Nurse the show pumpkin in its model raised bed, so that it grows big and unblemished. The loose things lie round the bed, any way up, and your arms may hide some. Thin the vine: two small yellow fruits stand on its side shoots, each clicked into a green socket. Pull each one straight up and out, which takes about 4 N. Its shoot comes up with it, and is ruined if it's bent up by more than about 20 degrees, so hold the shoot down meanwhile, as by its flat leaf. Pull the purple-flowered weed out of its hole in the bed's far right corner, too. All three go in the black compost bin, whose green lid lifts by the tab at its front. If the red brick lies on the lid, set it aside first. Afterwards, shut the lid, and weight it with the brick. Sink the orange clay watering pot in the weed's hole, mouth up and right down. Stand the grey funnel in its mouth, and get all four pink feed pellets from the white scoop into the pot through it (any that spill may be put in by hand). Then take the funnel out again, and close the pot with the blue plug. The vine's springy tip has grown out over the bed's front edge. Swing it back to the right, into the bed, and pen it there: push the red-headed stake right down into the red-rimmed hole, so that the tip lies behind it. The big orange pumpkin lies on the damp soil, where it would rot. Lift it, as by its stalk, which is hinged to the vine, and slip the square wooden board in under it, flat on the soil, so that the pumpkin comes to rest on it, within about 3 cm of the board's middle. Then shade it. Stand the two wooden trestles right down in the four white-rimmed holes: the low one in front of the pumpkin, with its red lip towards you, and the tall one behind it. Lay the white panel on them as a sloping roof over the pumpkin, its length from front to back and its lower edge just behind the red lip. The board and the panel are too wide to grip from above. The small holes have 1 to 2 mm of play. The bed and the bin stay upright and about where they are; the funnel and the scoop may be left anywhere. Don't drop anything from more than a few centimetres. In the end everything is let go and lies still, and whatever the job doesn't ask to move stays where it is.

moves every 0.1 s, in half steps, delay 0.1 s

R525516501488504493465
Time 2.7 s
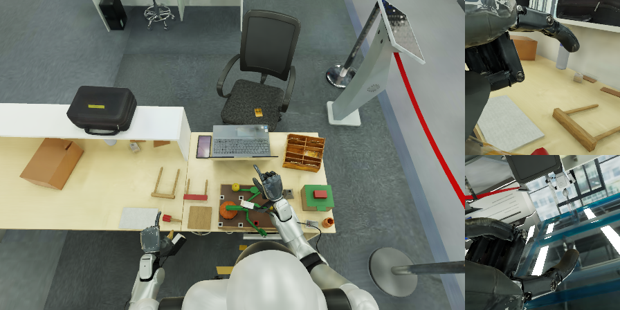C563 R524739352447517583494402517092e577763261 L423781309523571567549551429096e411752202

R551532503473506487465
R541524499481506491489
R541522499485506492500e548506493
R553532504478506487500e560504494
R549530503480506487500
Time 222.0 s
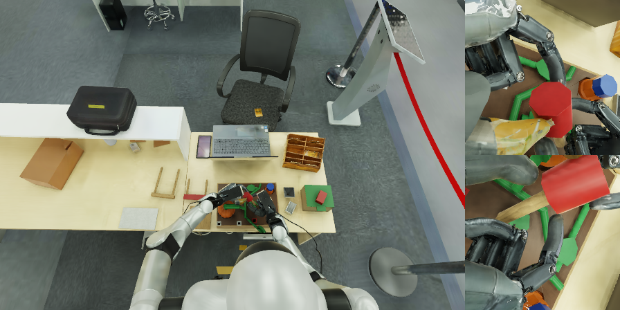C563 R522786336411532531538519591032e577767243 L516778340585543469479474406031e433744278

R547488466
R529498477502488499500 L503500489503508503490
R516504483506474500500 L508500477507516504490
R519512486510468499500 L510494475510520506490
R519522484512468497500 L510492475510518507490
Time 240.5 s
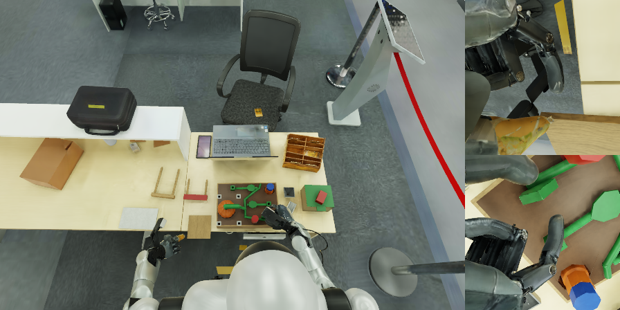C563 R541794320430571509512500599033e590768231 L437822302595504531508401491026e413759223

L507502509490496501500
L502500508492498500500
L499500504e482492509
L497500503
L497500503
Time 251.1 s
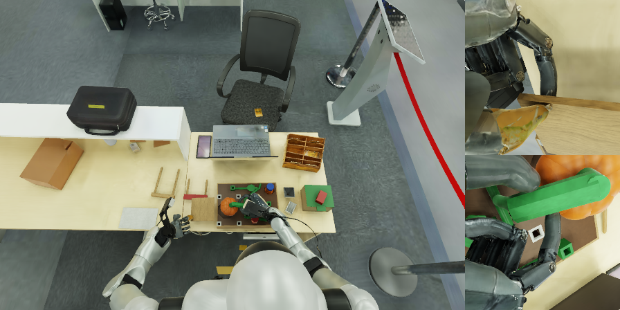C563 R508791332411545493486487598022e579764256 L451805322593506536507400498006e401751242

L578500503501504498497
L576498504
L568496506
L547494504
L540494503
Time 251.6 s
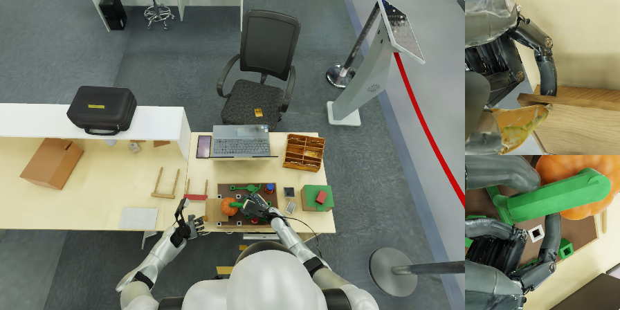C563 R508791332411545493486487598022e579764256 L468807322594505534506400498006e409755244

L537496504
L538496504
L528496505
L521498502
L513498503
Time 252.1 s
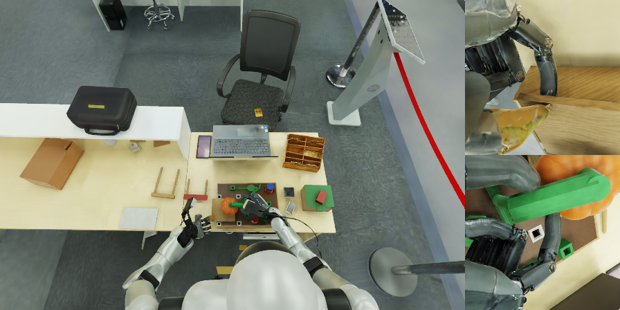C563 R508791332411545493486487598022e579764256 L475806322594505534506400498006e413757246

L507504502
L503508503
L502506501
L502506501
L502508501
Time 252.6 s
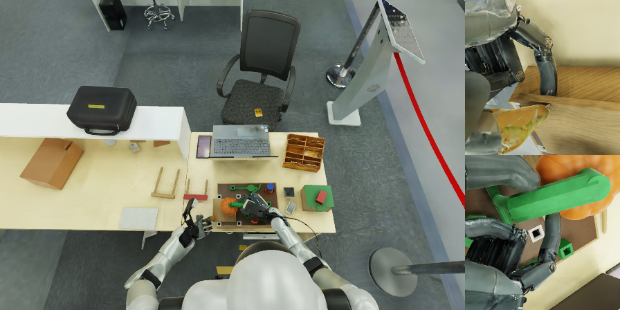C563 R508791332411545493486487598022e579764256 L476808322594505534506400498006e415757246

L502510501
L500506500
L500504500
L498504501
L498504501
L498504501
L499506498
L499506498
L498504501
L498504499
L498504499
L500504500
L500504500
L498504499
L498504499
L498504499
L498504499498500501522
L498504499498500501522
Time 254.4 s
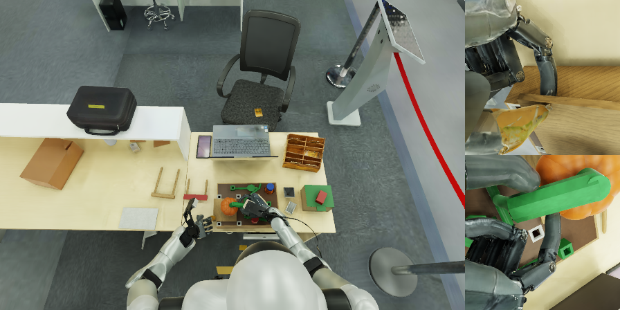C563 R508791332411545493486487598022e579764256 L477809323594504534505400497008e416758246

L499502498498500501513
hold
L502496501
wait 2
R496504501500500492490 L483498499
R494506500500502485490 L470498496
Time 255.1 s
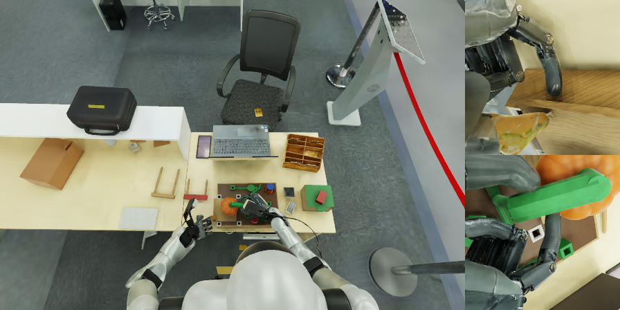C563 R508791332412546493485487598022e579764256 L476809322594504534505400498020e415758246

R494506502500502484490 L463500496
R496504501499500488490 L470500496
R498504501499500490490 L477498498
R500504500500502492490 L485498498
R496506501501502487490 L494500500
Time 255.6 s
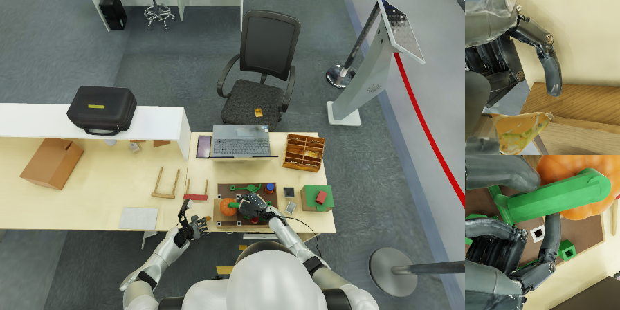C563 R507792332417555493484489598022e579764257 L470809321594505534506400498020e411756244

R492508502500500484490e506496513
R492510500499500482490e504494515
R494508502500500484490
R494508502500502484490
R494508502501502483490
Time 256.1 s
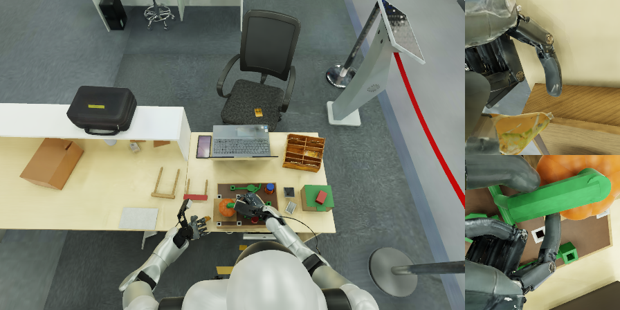C563 R505793332425565493483491598022e579763259 L470809321594505534506400498020e411756244

R498506501501502489490
R500504500
R502504501
R502504501
hold
hold
hold
hold
R502504501
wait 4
R502504501499500498525 L491498498506506513529
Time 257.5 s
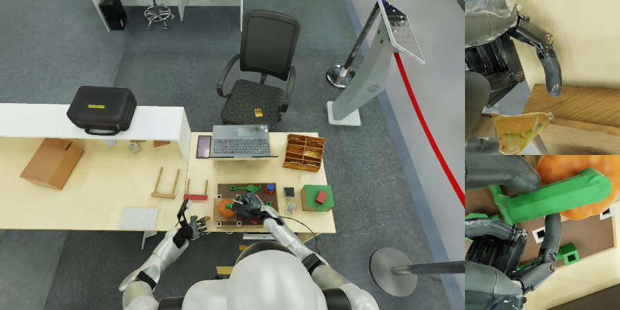C563 R504793332428569493483491598022e578763260 L469809321594505534506400498020e411756244

R502504501499500498525 L484496496511514524529
R513476496499500498517 L481490497514520529514
R520444490500500500505 L477486500516520529500
R512460492 L485488504511512516500
R501488496 L485490504509512518500e470474525
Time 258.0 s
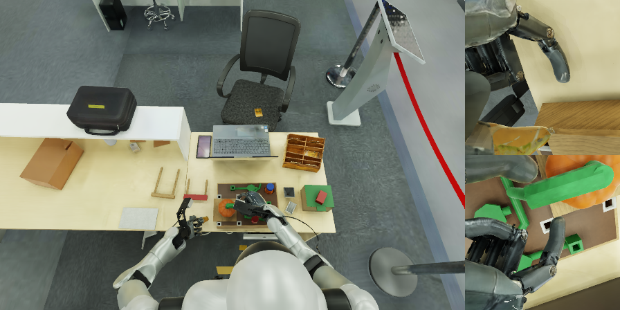C563 R507788332430571494483492598038e581764259 L466808320595520523523404487046e406753246

R496500495 L482488501513520525500e465466532
R496500495 L470480512516522529500
R497500497 L469482515516522529500
R497498497 L475484515518522526500
R497498497 L476486519518522526500
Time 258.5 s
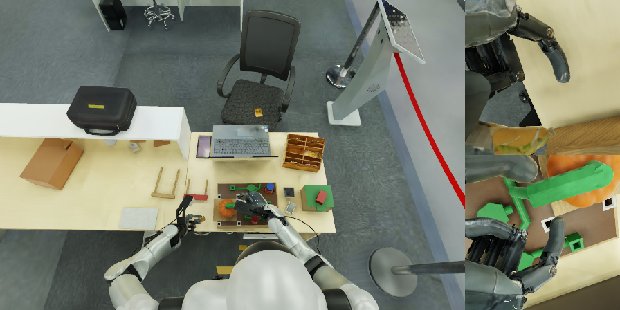C563 R508787331429571494484492598038e581764258 L460806321591540510541414471046e399746252

L477488521516524527500e482466534
L478488525516524527500e485468535
L474486534518524526500
L478490533517524524500
L482494532515524525500
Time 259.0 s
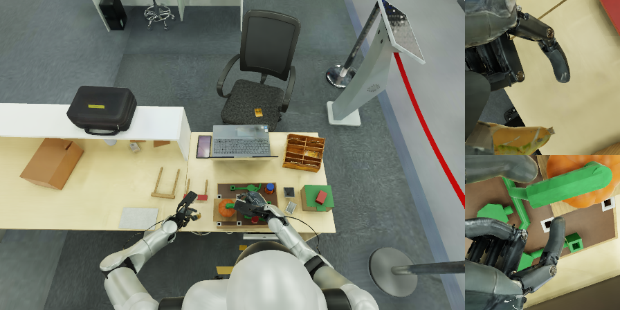C563 R508787331429570494483492598038e581764258 L455804326580559497550430449046e396740259

L484494533515526525500
L485496537515526525500
L488498539517526524500e514500519
L492498538517526524500e517504516
L495504533513524523500
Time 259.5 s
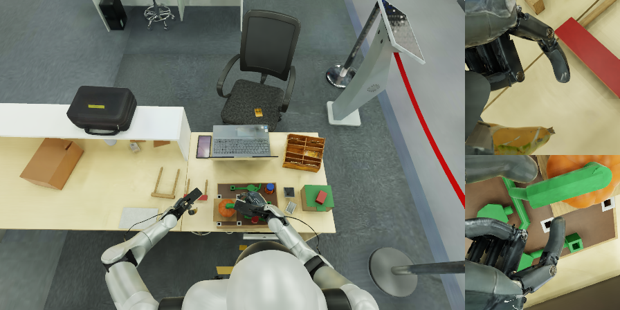C563 R508787331429570494483492598038e581764258 L450804334562577490550451429046e398737265

L497506534513526523500
L498502538515528523500
L500504537515528523500e527510515
L500504535515528523500e530516510
L505514526512526520500
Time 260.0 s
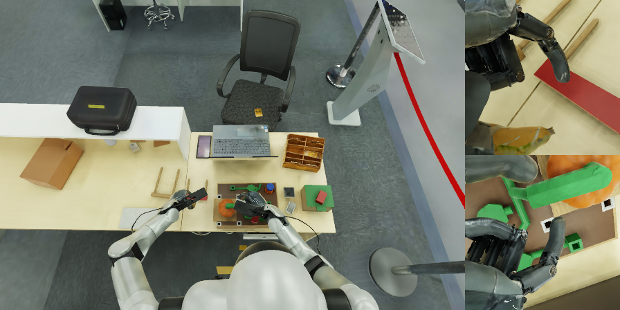C563 R508787331429570494483492598038e581764258 L448806343540591488539471413046e403737270

L505514524512526522500
L505502517508516512500
L504502515508516512500e518510503
L500508516509520518500e523514502
L507510509505516511500
